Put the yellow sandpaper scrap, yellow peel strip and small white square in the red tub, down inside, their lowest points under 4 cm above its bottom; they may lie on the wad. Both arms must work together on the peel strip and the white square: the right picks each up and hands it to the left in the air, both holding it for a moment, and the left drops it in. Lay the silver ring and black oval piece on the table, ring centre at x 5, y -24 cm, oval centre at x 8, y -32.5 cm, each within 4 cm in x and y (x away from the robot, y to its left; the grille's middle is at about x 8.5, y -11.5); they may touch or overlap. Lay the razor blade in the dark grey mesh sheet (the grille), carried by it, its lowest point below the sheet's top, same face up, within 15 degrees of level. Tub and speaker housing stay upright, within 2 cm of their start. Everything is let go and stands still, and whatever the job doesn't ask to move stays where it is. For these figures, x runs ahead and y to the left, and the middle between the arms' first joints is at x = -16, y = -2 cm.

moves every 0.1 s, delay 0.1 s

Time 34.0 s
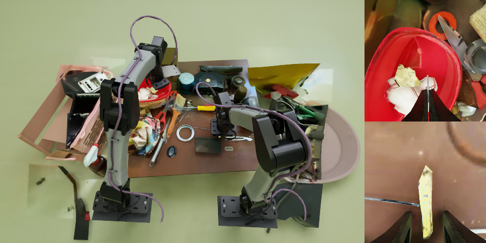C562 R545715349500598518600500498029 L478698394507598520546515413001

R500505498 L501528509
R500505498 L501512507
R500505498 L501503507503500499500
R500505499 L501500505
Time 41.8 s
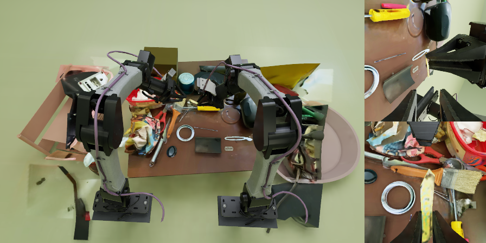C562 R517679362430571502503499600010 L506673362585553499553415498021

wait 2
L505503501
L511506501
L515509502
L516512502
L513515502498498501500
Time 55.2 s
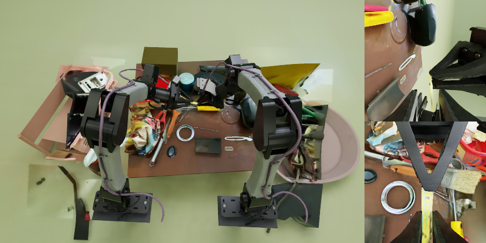C562 R517679362430571502502499600009 L513681363595532499532405499016

L500498500500500500494
L500498500500500500494
L500497500500500500495
L500498500
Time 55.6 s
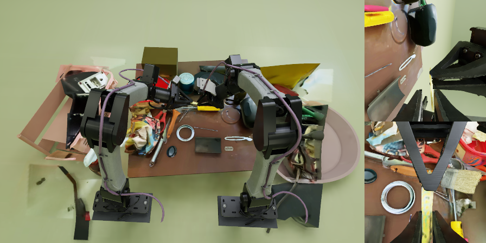C562 R517679362430571502502499600009 L513681363595533499533405499008

L500498500
L500498500
L500498500
L500498500500500500495
L500497500501500500495
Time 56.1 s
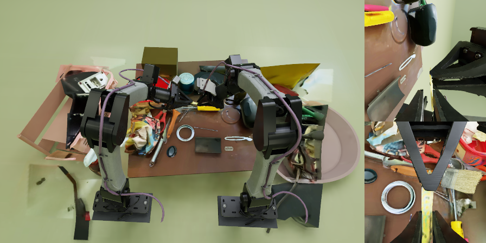C562 R517679362430571502502500600009 L514680363595532499532405499003

hold
hold
hold
L500500501500500500507
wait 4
R500500500500500500515
R500500500501500500515
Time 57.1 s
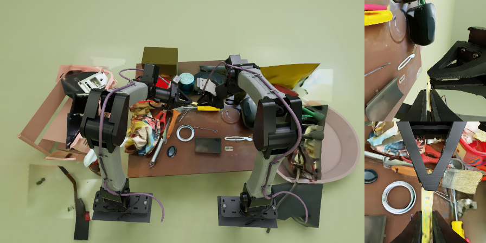C562 R517679362430571502502500600019 L513680363595533499533405499002

R500500500500500500509
hold
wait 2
R508501500 L491496501
R517501500 L483494501
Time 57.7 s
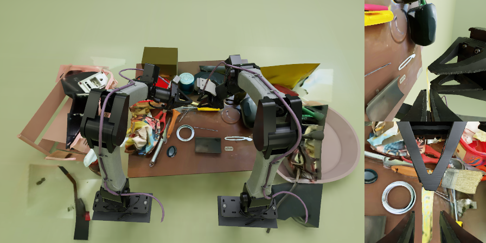C562 R518679362430571503503499600023 L513680363594533499533406498002

R512509488500495494500 L474488506501497507500
R501517476500490489500 L468485511501494515500
R479528458500483481500 L464484518502489526500
R463534446500478475500 L461485522503486534500
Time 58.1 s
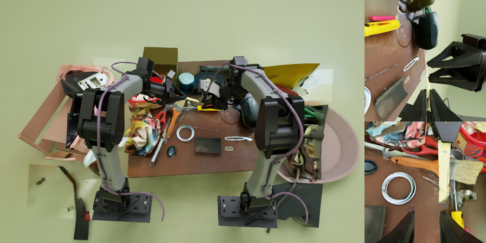C562 R519684358434576498498500600023 L506675369590542505543410497002

R456535443503476472500 L457494525503482539500
R458536447507477470500 L454504526502479541500
R463537453511481471529 L452515526501477542500
R465537458514483472529 L451519526501475541500
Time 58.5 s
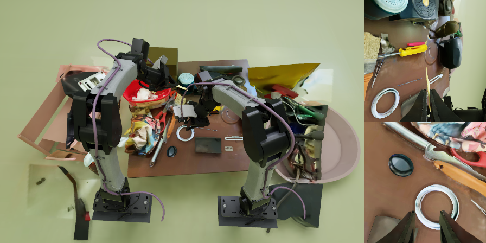C562 R500697333463591483465503594044 L493672380563573527575434501002

R471532467515486476515 L453520527503476538500
R476528476515489479500 L457523527503477535500
R488529490511495485500 L461526525503479531500
R497535498507499489500 L464528525503480528500
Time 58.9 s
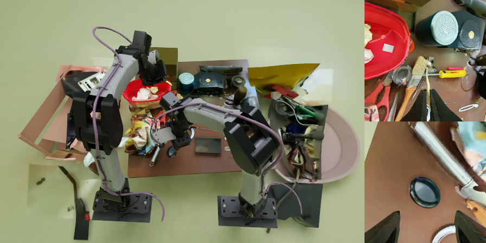C562 R490703323480598490451499587052 L483675388531586541591461513002

R504535504504502492500 L470526520502483522500
R505531505503502494500 L477521518503486517500
R503521505502501496500 L485513513502490511500
R502514504502501497500 L491509510502493507500
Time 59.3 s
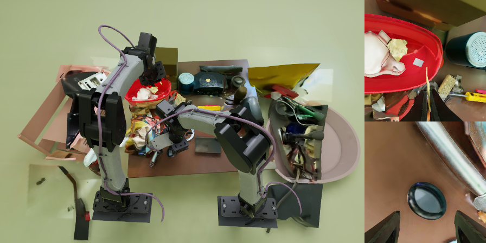C562 R491710323484598492452500588052 L477679391514588545594474521002

R502511503501500497500 L495509507501496504500
R503510501501500497500 L497509505500497503500
R504510500500500497500 L498509504500497502500
R504511500500500496500 L498509504499497502500
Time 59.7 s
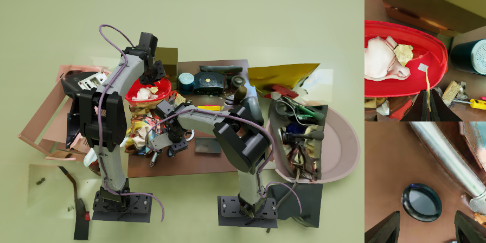C562 R491711324484598493452498588052 L476679392511588546594476523002

R504509500500500497500 L499509503
R503506500 L499506502
R501502500 L500502501
hold
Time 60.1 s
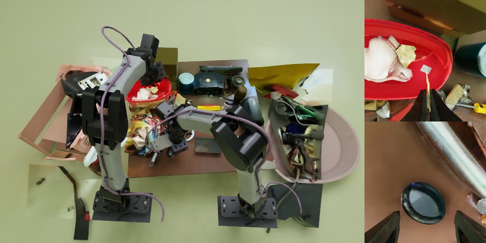C562 R491713324486599493452499588052 L476682393509589545594478525002

L500498500
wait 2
R499501497500504500500 L501509502
R498501494500508500500 L501519504
R498505494500507500500 L502535507
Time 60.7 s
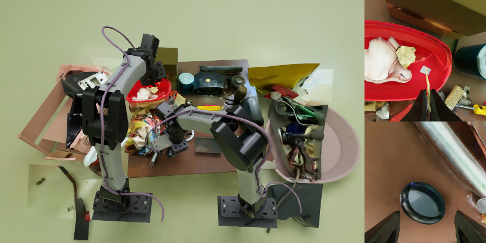C562 R492714324486599493455500589052 L476682394509588547594477525002

R497505497500505500500 L501551506
R497504501501503501500 L501550504
R498506502 L500539502
R499506500 L501519503
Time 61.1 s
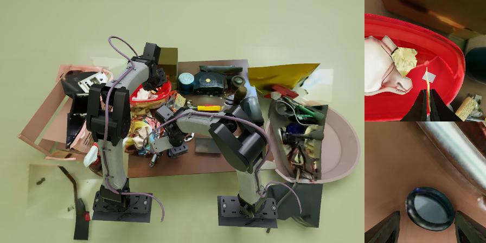C562 R491715323486599494458500591052 L477696395509589545594478526002

R501506499 L500509502
R500504499 L500506500
R501504499 L499508497
R501504499 L499509495
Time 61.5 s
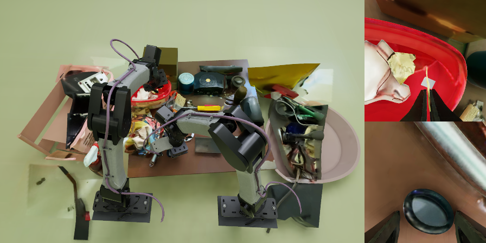C562 R491716323486599494459500591052 L477695397509588547594477525002

R501504498 L499509495
R501504498500500500495 L499508495498500500520
R501504498500500500495 L499506497499500500520
R502504498500500500494 L500504498499500500511
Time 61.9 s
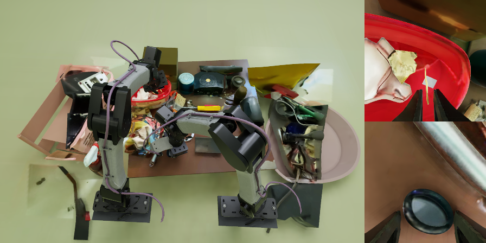C562 R491716323486599494459500591047 L477698396509588546594477525021

R502504499500500500494
R501504499500500500494
R501504499500500499494
R501504500500500499494
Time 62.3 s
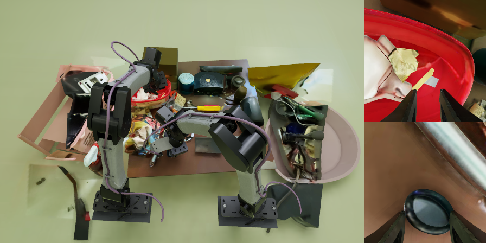C562 R491716323485599494459500591040 L477698395509589546594478525021

R501504500500500499494
R501504500500500499494
R501504500500500499494
R501504500500500499494
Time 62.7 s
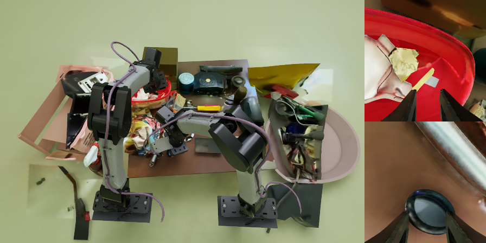C562 R491716323485599494459500591034 L477698395509589545594478525021

R501504500500500499495
R501504500500500499495
R501504500500500499507
R501504500
R501503500
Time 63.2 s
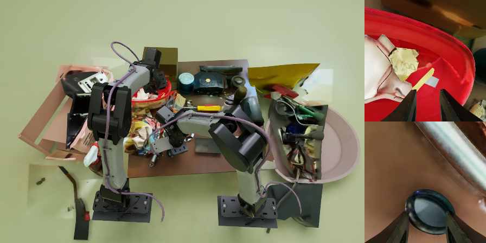C562 R491716323485599494459500591034 L477698395509589546594478525021

R501503500
R501504500
R501504500
R501503500
R501504500
R501503500
R501504500
R501503500
R501503500
R501503500
R499496502502500501500 L499492498
R497488504504500503500 L499483497
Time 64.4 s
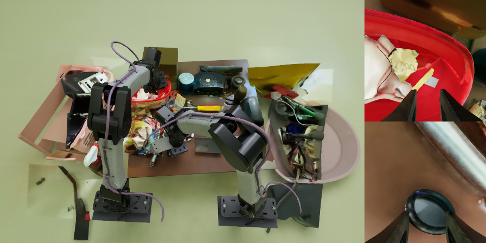C562 R491716323485599494459499591034 L477697395509589545594478526021

R496483505505500504500 L498462494
R494478506505500505500 L498442490
R498472504504500504500 L488431479502505502500
R502465501502500503500 L478426468503509504500
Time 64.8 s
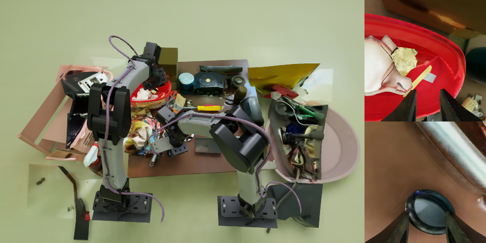C562 R491715323485599496459498591034 L476688395509589544594478525021

R526461501502504502500 L462442453502517508500
R549460501501508501500 L448459445501522512500
R571464502501512500500 L441477438500526515518
R580470502501512499500 L443485437499529516518
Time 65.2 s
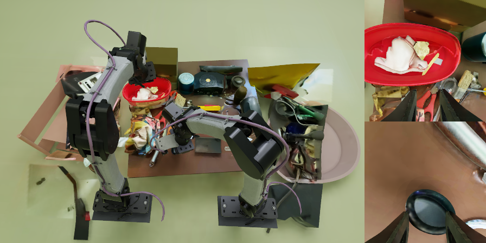C562 R506706324484599499470496595034 L460671379508589545599487508034

R580479501500511499500 L455487447500529514510
R579486499499510499500 L464486455501528512500
R579491499499510499500 L477490467501523508500
R578493498499509500500 L486494474501518506500
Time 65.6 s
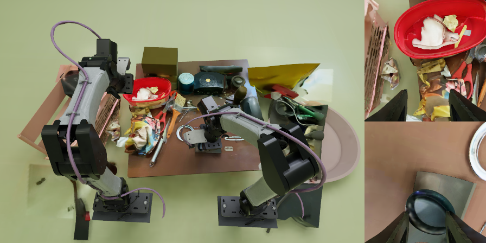C562 R534705325486599500488498599034 L446667367507589544599498487039

R578493498500508500500 L495497483501512503500
R577493498500507501500 L500499488501508502500
R575492498500505501500 L501498492501505500500
R574492497500504502500 L500497493501504500500
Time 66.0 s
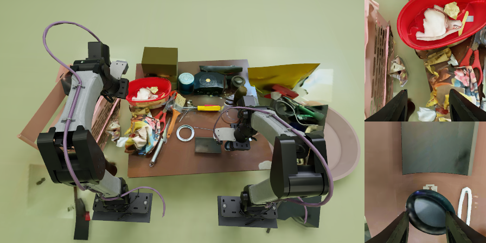C562 R558705326487599501505499600034 L446668365508590543598500480039

R567492498500502502500 L500497494501503500500
R561491501501502502500 L500496494
R541497504 L500497495
R525505503502497501500 L500498496
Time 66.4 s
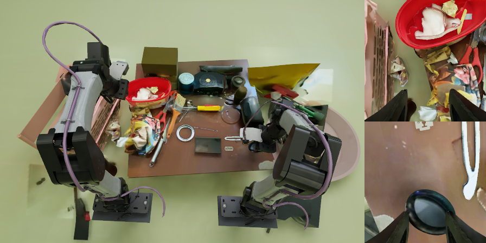C562 R580707325486599502516501599034 L446667364509590543598500478039

R510509502501495501500 L500499498
R505509504502496501500
R503504503503497501500
R502499502503498501500
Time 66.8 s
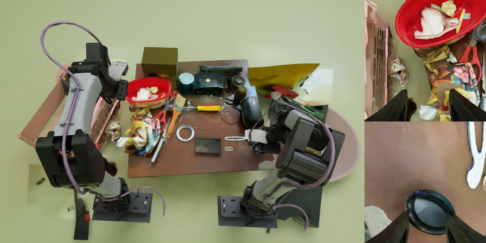C562 R582712325485599500512501599034 L446667364510589544597500478039

R501495502
R500494502
R499494501
R499494500
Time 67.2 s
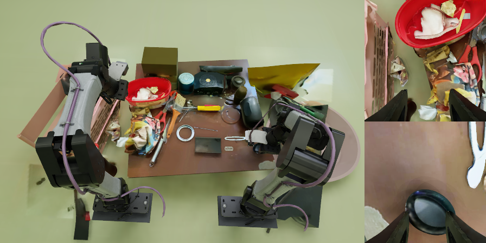C562 R582712326486599501512500599034 L446667364510589544597500478039

R499494500
R498494500
R498494501
R498494501
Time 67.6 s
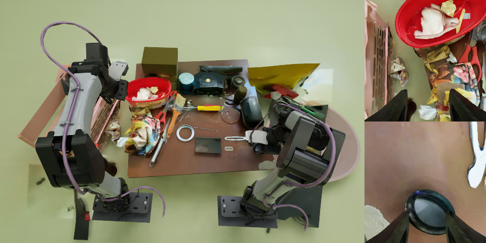C562 R582711325484599502511500599034 L446667364510589544597500478039

R500495502
R500497502
R501498503
R501499503
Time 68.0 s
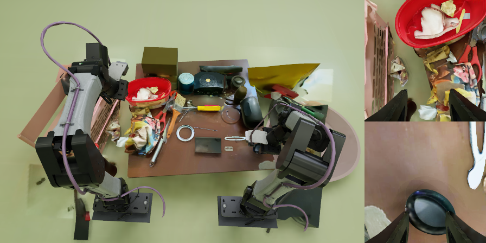C562 R582710325484599502511500599034 L446667364510589544597500478039

R501499503
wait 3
R500507499
R500513498
R500517498
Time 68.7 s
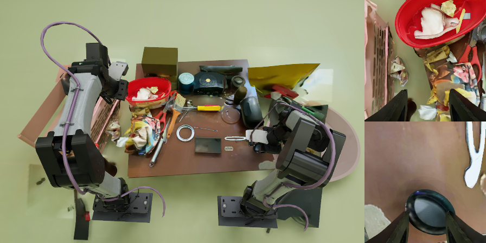C562 R582710326485599503511498599034 L446667364510589544597500478039

R499520496
R498517495
R498514496
R498510496498500500517
